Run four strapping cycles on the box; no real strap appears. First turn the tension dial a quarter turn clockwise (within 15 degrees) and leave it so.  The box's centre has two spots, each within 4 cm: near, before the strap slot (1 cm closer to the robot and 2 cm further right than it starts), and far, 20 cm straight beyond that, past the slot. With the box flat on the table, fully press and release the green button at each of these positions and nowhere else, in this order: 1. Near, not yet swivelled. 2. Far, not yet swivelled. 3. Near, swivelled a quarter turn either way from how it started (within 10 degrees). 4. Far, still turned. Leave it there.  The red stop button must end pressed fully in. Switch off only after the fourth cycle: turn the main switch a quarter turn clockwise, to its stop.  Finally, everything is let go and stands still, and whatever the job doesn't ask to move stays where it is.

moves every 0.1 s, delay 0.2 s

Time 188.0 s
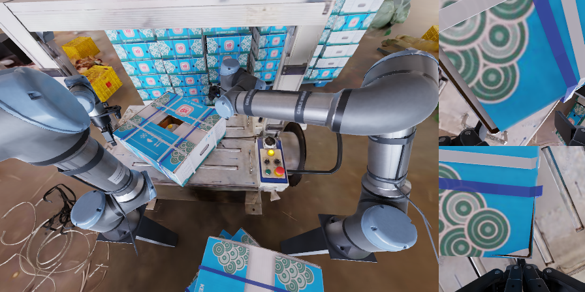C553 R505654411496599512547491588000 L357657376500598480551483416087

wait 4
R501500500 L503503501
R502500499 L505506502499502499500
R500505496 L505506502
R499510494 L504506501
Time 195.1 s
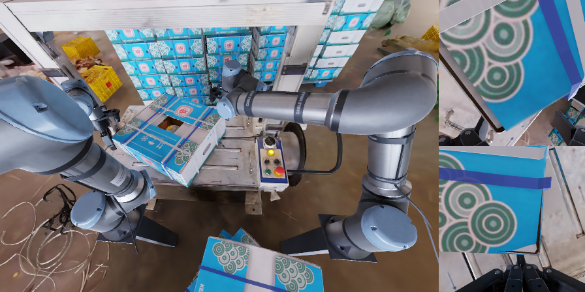C553 R506656412495599512540491591000 L358657369501598480556482419087

R505499499 L496498502
R505499499 L496497502
R505498498 L496497502
R504498498 L495497502
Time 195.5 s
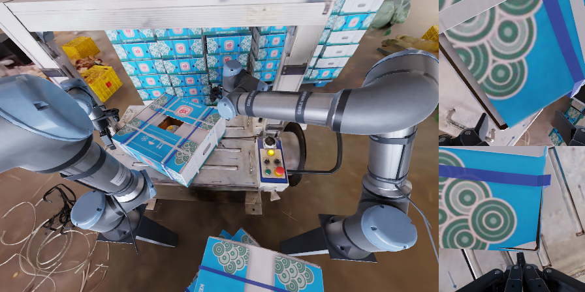C553 R507656412495599512540491591000 L358657369501598480556482419087

R504498498 L495497502
R504499499 L495498502
R503499499 L496498501
R503500500 L497498501
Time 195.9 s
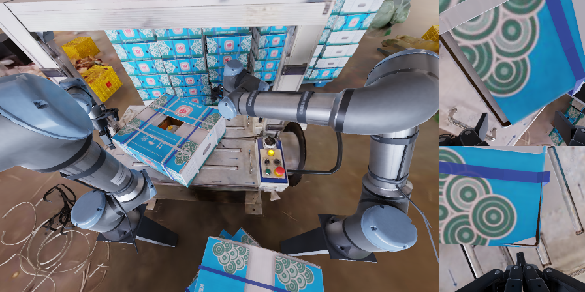C553 R508655411495599512541491591000 L357656370501598480556482419087

R502500500 L498499500
hold
R502500499500501500500
R502500494500503500500
R503500487500506500500
R505500478499511501500
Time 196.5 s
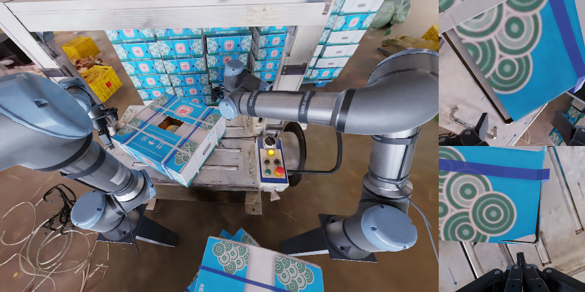C553 R508655411495599512541491591000 L356656370501598480556482419087

R507501468499515501500
R510501459498519502500
R514502451498523502500
R518504444498526502500
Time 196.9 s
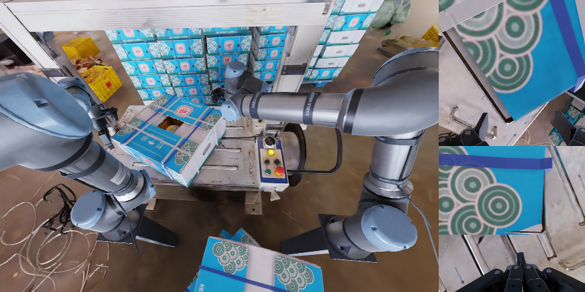C553 R510655405495599512550492586000 L356656370501598480556482419087

R522505437498529502500
R527507432498532502500
R531509429498534503500
R536512426498536503500
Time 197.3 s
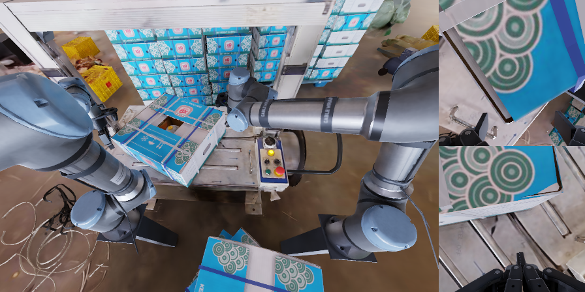C553 R514656394496599511565494576000 L356656370501598480556482419087

R540514425498537503500
R544516425498538502500
R547518427498538502500
R550520429498538502500
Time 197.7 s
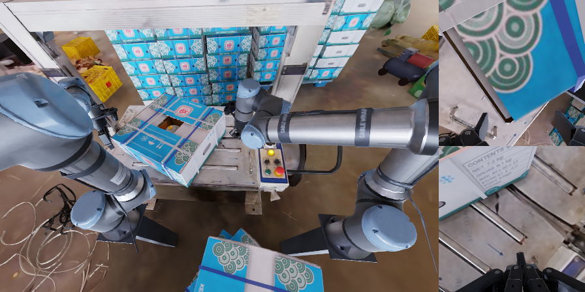C553 R523659374497599511586497550000 L356656370501598480556482419087

R551522433499537502500
R552523437499536502500
R551524442499534502500
R550524447499531502500
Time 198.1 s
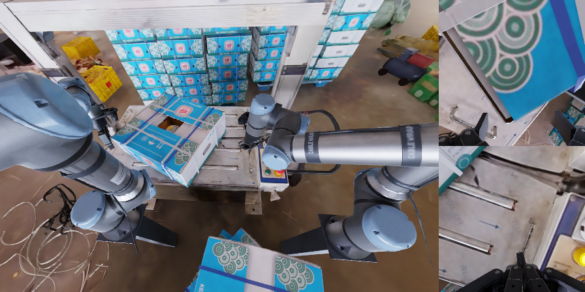C553 R535663357499600510598499521000 L356656370501598480556483419087

R547523453499528501500
R542521460500525501500
R536519467500521501500
R529515474500517501500
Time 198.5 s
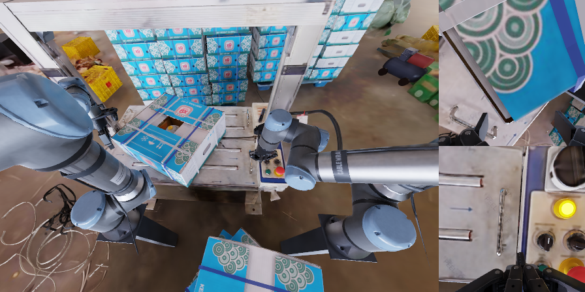C553 R547669345500600509600501495000 L356656370501598480556482419087

R521511482500513500500
R514507488500508500500
R508504493500505500500
R504502496
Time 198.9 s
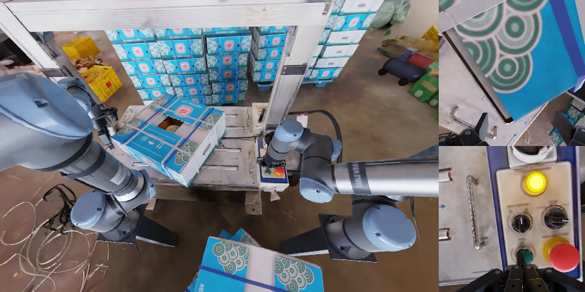C553 R554672339500600509598501482000 L356656370501598480556483419087

R501501498
hold
hold
hold
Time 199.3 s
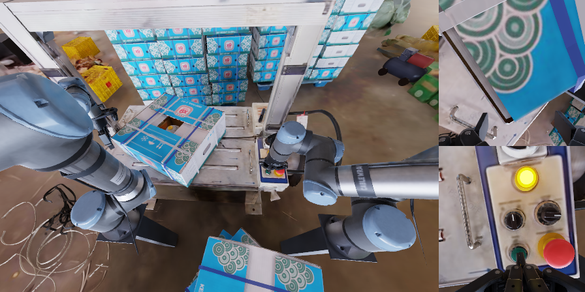C553 R555673338501600509598501480000 L356656370501598480556483419087

hold
R500502501
R500503501
R500504501
R501504501
R501504501
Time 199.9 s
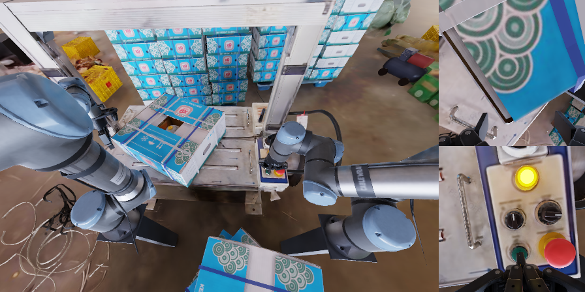C553 R555673338501600509598501479000 L356656370501598480556483419087

R501504501
R501504501
R501504500
R501504500
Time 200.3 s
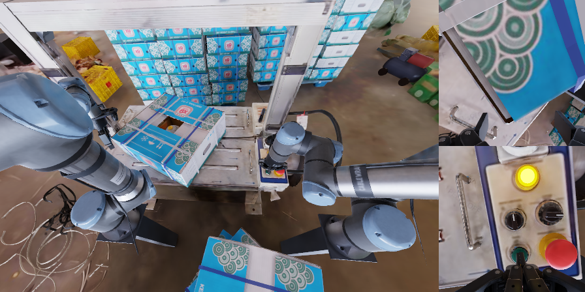C553 R555674338501600509598501480000 L356656370501598480556483419087

R500504500
R500503501
R500503501
R500503501
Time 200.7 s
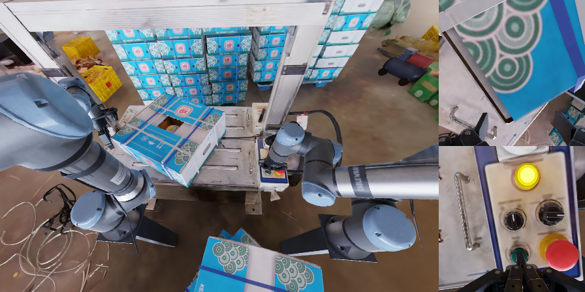C553 R555675338501600509598501480000 L356656370501598480556483419087

R501503501
R501503501
R501503500
R501503500
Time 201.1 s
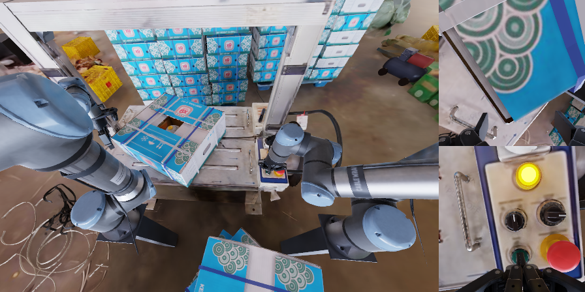C553 R555675338500600509598501480000 L356656370501598480556483419087

R501502500
hold
hold
hold
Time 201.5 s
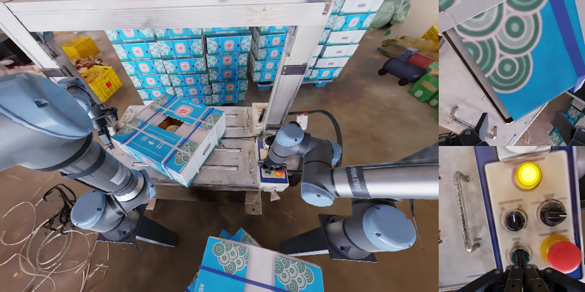C553 R555676338500600509598502480000 L356656370501598480556483419087

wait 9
R501495500
R501489499
R501483498
R500478499
R500482499
R500487499
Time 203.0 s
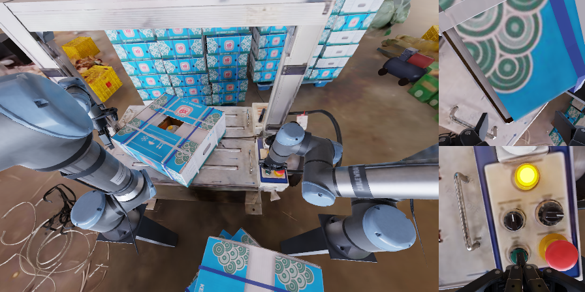C553 R555674338501600509598501479000 L356656370501598480556483419087

R500492500
R500496500
R499497500
hold
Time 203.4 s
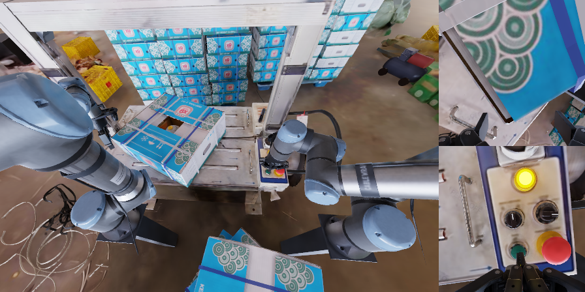C553 R555671338501600509598501479000 L356656370501598480556483419087

hold
hold
hold
hold
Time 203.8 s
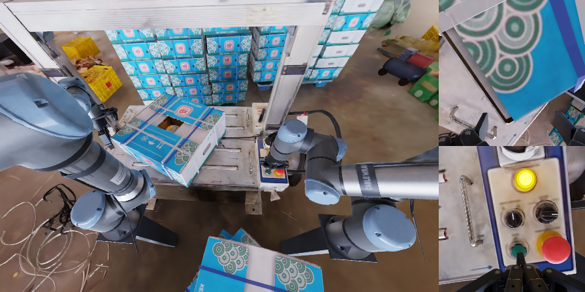C553 R555670338501600509598501480000 L356656370501598480556483419087

hold
L500501502502500501500
L500503505507501502500
L499505509513501505500
L499506513520502508500
L499506516525503511500
L500503517529503513500
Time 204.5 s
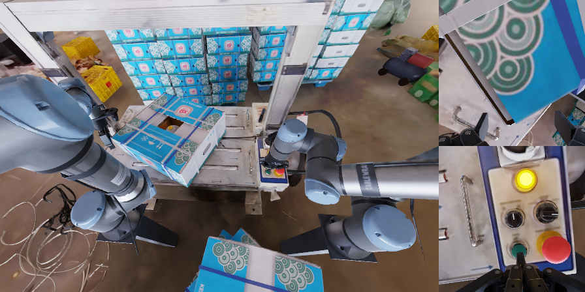C553 R555670338501600509598501480000 L356657371499599484556487418087

L501500516529504513500
L502498513527504512500
L502497510521503510500
L501497506514502507500
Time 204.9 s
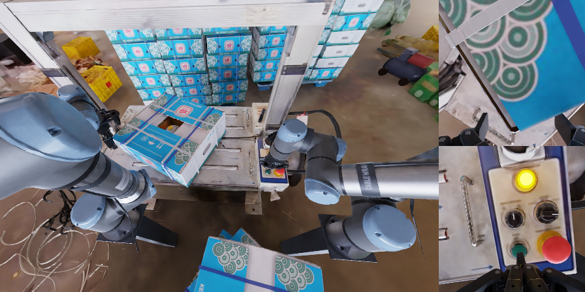C553 R555670338501600509598501480000 L356658375490599506554511417087

L501498503508501504500
L500499502504501502500
L500499501
hold
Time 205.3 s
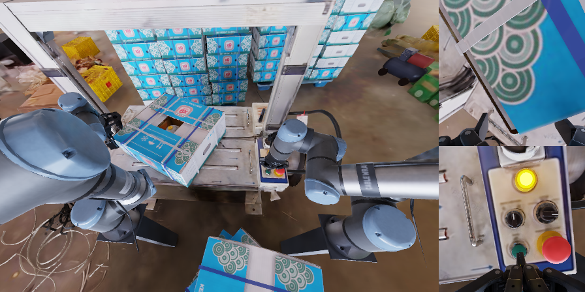C553 R555670338501600509598501480000 L356657377483596521551527418087

hold
R495498501
R481493503500501501500
R459485505501502501500
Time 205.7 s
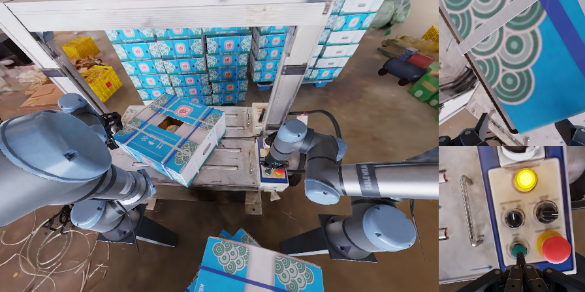C553 R555670338501600509598501480000 L356657377483596522551527418087

R432475506501504503500
R405467506502505503500
R380460503502507505500
R401468502502505504500
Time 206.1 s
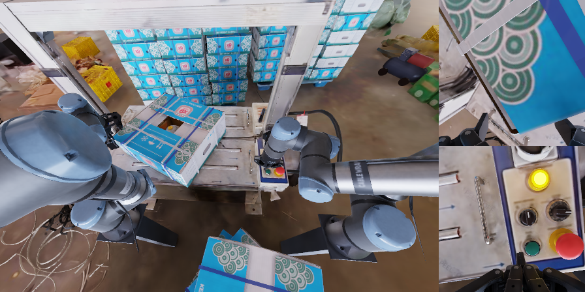C553 R544666339500600510597503478000 L356657377483596522551527418087

R387466496501506504500
R375465490501507505500
R399472490501506504500
R385470483501507505500
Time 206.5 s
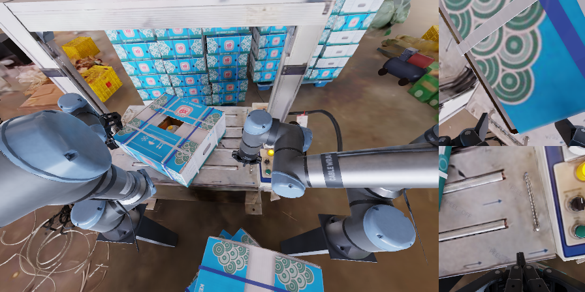C553 R517658339497599511596506473000 L356657377483596521551527418087

R377471475501507505500
R401477478501506504500
R393477471500506505500
R392479465500507505500
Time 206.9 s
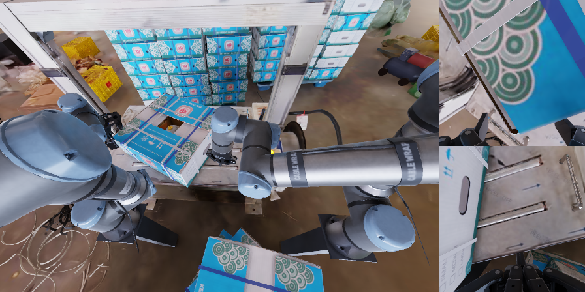C553 R489651335493599512594510467000 L356657377483596521551527418087

R390480459500507505500
R395483457500507505500
R410487460500506505500
R433491468500504504500
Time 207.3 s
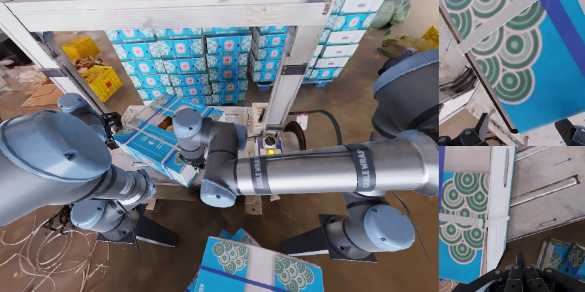C553 R467646328490599513592514463000 L356657377483596521551527418087

R456494478500503502500
R475497487
R487498493
R494499497
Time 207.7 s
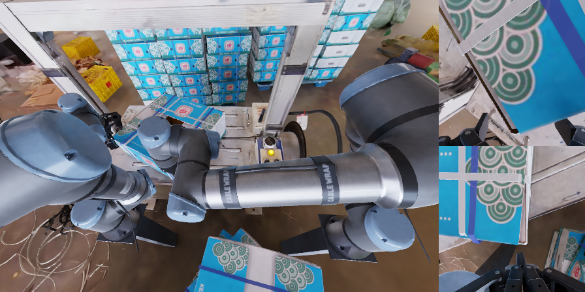C553 R449644319488598513590517459000 L356657377483596522551527418087

R497499499
hold
hold
hold
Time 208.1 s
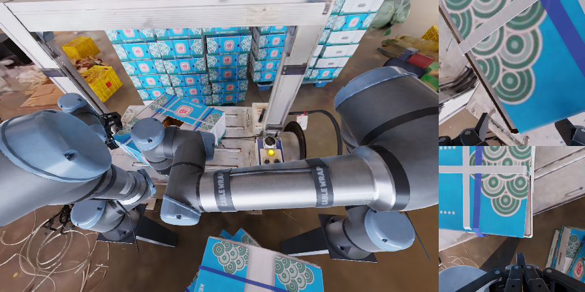C553 R447644318488598513590517459000 L356657377483596522551527418087

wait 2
R501506501 L502502501
R502512502 L504503502
R503518503 L505504503500499500500
R503522504 L506505503
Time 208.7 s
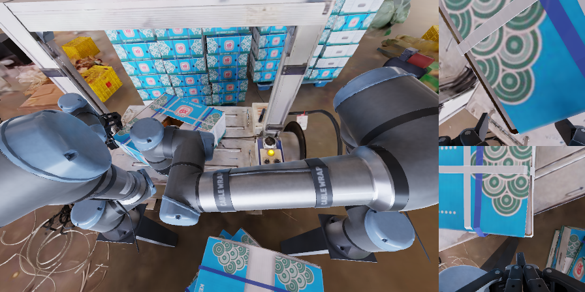C553 R447644318488598513590517459000 L357657377483596522551527418087

R504523505 L507506503
R504524505 L505505503
R504525505 L504503502
R504525505 L502502501
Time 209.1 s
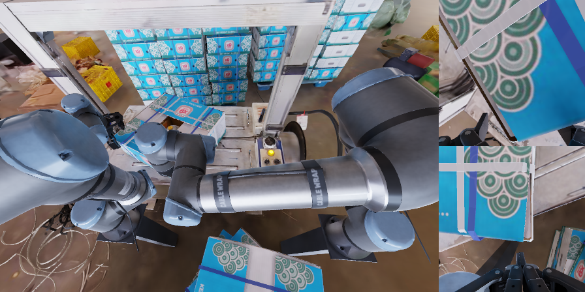C553 R447649319488598513590517459000 L358658378483596521551527419087

R504525505
R503525505
R503520505
R502515506
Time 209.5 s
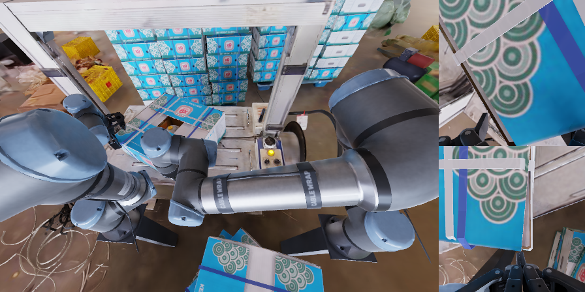C553 R448655320488598513590517459000 L359659378483596521551527419087

R501509506 L499500501
R500505506 L499499502
R500502506 L499498503
R500500506 L499497504
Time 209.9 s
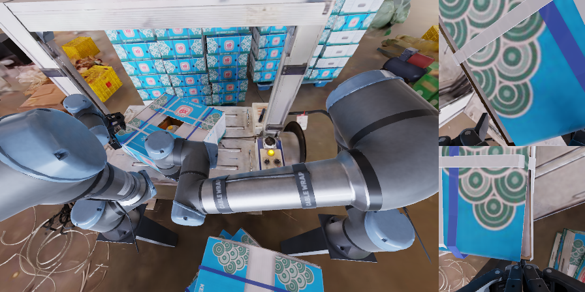C553 R449658321488598513590517459000 L359659378483596521551527419087

R499499506500500499500 L499497505
R499498507 L499497505
R500498508501501498500 L499497505
R500498510501501497500 L499496506
